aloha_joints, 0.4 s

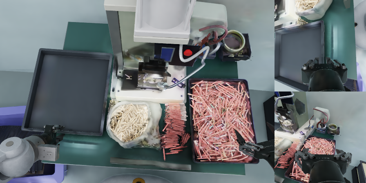R joints -121 72 71 135 21 -32 -37, 306 -332 179, 79 24 -57, 29 -96 0, 102. L joints 122 -20 -35 -129 19 30 28, 283 293 25, 44 -15 -89, -89 1 -45, 27. Camera 95 9 1009, 34 2 -94, 6 -100 0
[2.128, -0.355, -0.614, -2.260, 0.338, 0.524, 0.480, 0.26, -2.110, 1.259, 1.231, 2.362, 0.363, -0.553, -0.649, 1.00]

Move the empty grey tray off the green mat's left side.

[2.062, -0.374, -0.541, -2.232, 0.370, 0.522, 0.481, 0.00, -2.110, 1.259, 1.231, 2.362, 0.363, -0.553, -0.649, 1.00]
